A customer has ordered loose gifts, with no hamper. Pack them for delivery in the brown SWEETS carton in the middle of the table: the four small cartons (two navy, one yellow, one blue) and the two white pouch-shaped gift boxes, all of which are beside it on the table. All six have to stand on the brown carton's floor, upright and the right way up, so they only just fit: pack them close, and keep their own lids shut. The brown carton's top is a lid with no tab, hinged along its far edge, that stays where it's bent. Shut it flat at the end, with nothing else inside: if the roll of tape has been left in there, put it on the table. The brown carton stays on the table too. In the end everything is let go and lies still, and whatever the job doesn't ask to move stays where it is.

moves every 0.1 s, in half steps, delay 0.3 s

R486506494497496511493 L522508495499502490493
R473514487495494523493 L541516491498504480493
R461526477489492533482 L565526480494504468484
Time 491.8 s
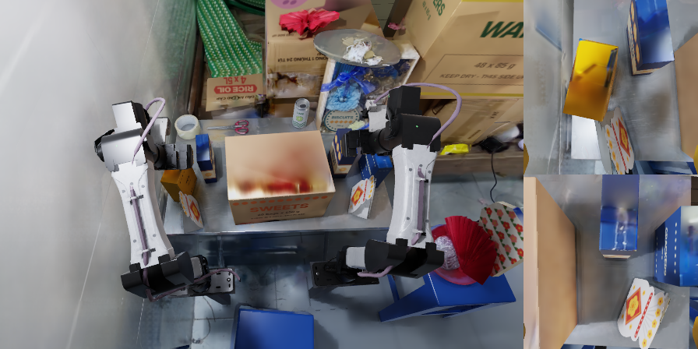C561 R572658362495588548600501508094 L437657351497588547600500506094

R458532465486492536486 L583526472494504460487
R465522469491494532493 L577516472497504463494
R464518465491496532486 L577518472494502462486
R463518461490496535486 L582522468492502461486
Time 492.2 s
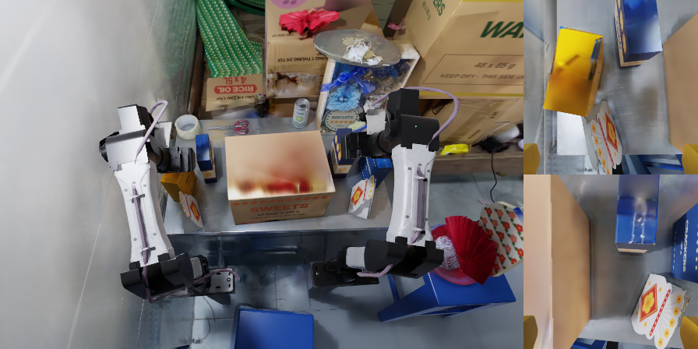C561 R569663360484590541599513510074 L443662349508590542599490504075

R466516465491496530493 L575520470491500465494
R464518465491498532486 L576520470491500463487
R463522461489498533486 L580524467490498461487
R468518464490498528493 L571520472491498465494
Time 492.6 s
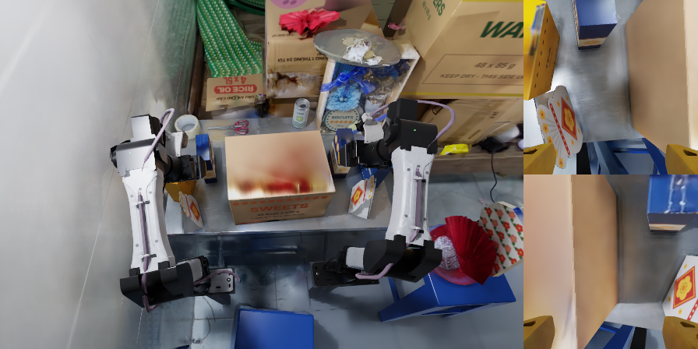C561 R564668355470589534595529509060 L453667345523590537596474504062

R469516468492498528494 L568516477492498467491
R470516472493498525494 L565516482492498469491
R473512475494498521500 L557514482494498473495
R474510479495498518500 L548512485495496477500
